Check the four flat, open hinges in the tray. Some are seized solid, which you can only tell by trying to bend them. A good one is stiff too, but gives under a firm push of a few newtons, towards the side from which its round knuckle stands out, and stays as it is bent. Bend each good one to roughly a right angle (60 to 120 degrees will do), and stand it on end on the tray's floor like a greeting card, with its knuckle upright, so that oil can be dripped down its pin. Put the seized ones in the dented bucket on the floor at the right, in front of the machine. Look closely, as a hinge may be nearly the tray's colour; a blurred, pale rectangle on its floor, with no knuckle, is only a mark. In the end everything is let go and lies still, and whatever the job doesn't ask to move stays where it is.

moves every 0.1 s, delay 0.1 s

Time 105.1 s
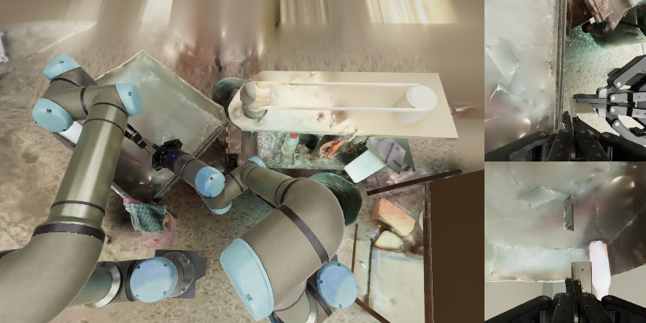C569 R420693338427543554440500420003 L413688337534591474572458446003

R500501500500500500540
R500501500500500500540
R506496496500500500540
R512491491500500500530
R525480481500500500518
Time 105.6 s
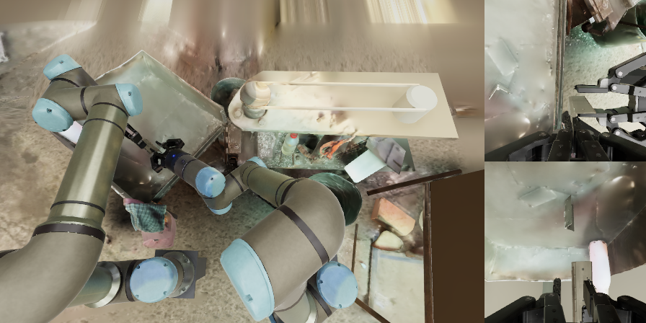C569 R422691337427542554440500420040 L413688336534590474572457446003

R532473475500500500506
R531474477
R524481482
R512492491
R505497496
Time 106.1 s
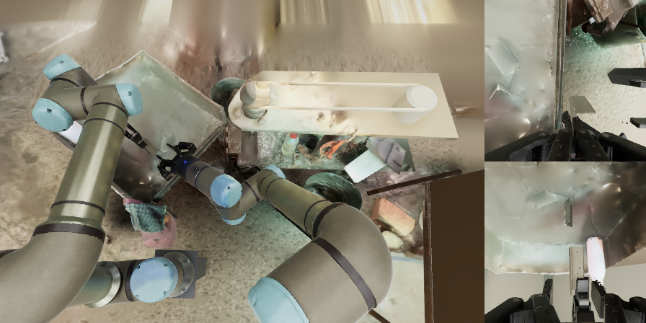C569 R433682328427542554440500420046 L413688337534591474572457446003

hold
hold
L497505506501500501498
L488516522503501504498
L475532544507501508498
L464547563509501512498
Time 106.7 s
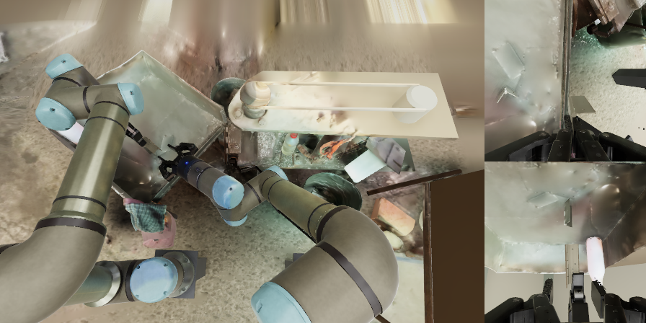C569 R433682328427542554440500420046 L409693344529593477574463444003

L456558574511500515498
L452562578512500516498
L451562574512500516498
L455556564511499514498
L464545549508499511498
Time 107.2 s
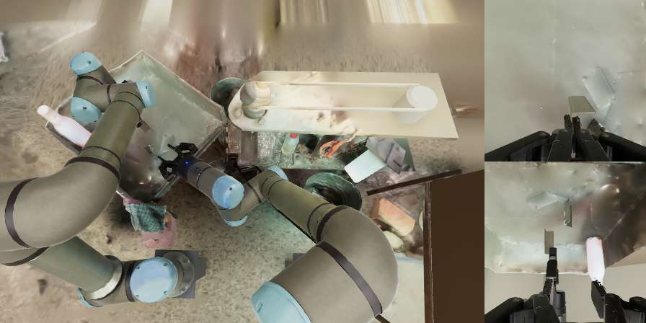C569 R433682328427542554440500420046 L389720377506600495579492439003

L476529530505499507498
L489513512502500503498
L496503502
hold
hold
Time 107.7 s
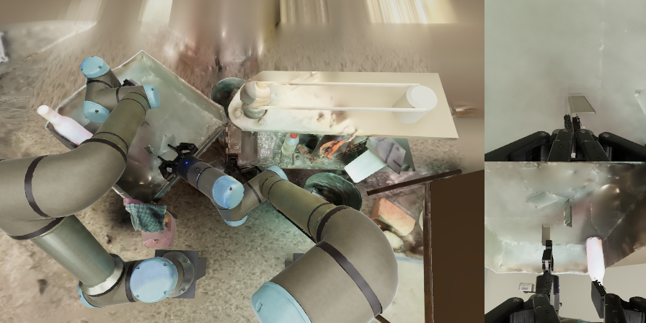C569 R433682328427542554440500420046 L383728385500600500580500440003

hold
L500501499
hold
L500502499
L500502500
L500503500
L500504500
L500503500
L500504499
L500504499
L500504499
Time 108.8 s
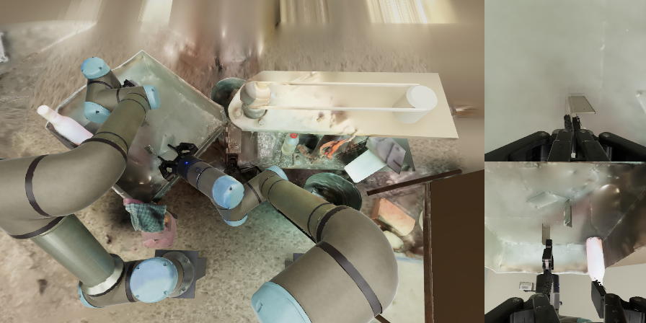C569 R433682328427542554440500420046 L383728385500600500580500440003

L500503499
L500503499
L500504499
L500504499
L500503499
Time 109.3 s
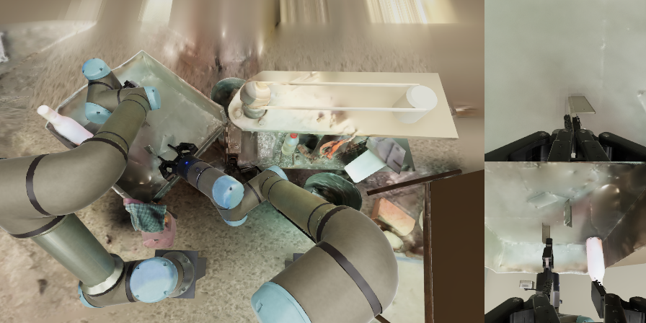C569 R433682328427542554440500420046 L383730385500600500580500440003

L500500500
hold
L500499500
hold
hold
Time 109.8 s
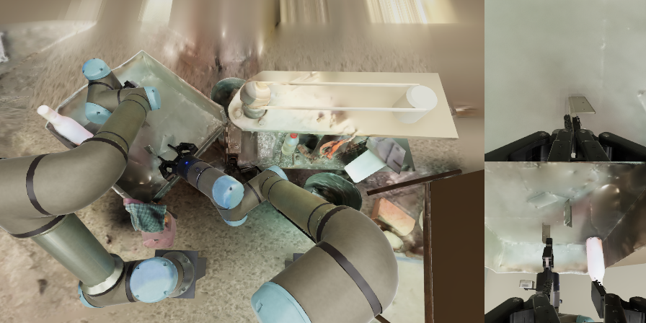C569 R433682328427542554440500420046 L383730385500600500580500440003

hold
hold
L500500500500500500533
L500500500500500500533
L500498500500500500531
L500496500500500500518
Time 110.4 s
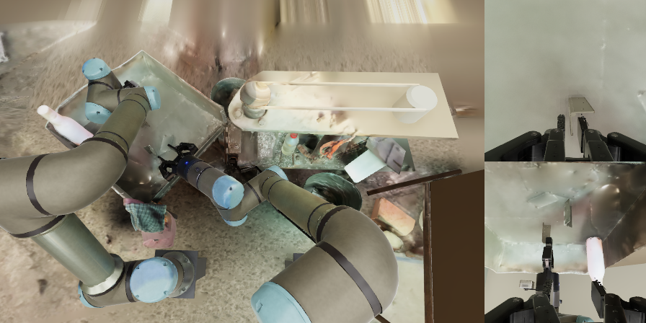C569 R433682328427542554440500420046 L383729385500600500580499440029

L500486500501500500506
L500476500
L500468501
L500466501
L500471501
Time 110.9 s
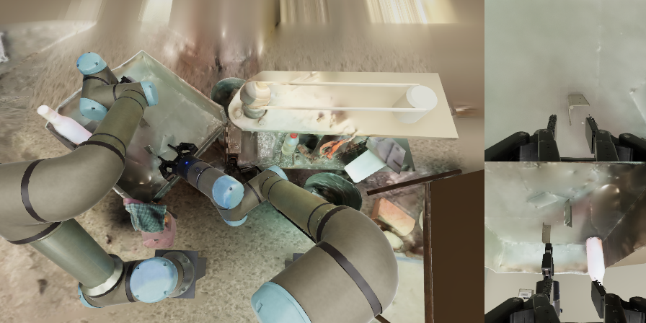C569 R433682328427542554440500420046 L383720385500600500580500440035

L500477500
L500489500
L500494500
hold
hold
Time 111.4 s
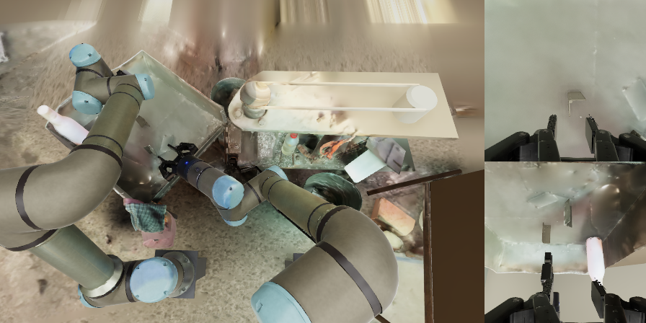C569 R433682328427542554440500420046 L383715385500600500580500440035

hold
hold
hold
hold
hold
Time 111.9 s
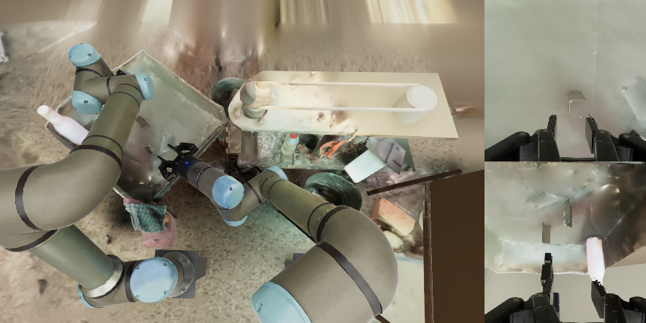C569 R433682328427542554440500420046 L383714385500600501580500440035

hold
hold
hold
hold
hold
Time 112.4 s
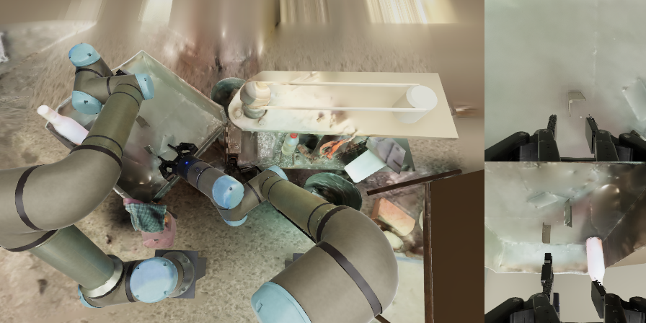C569 R433682328427542554440500420046 L383714385500600501580500440035

done
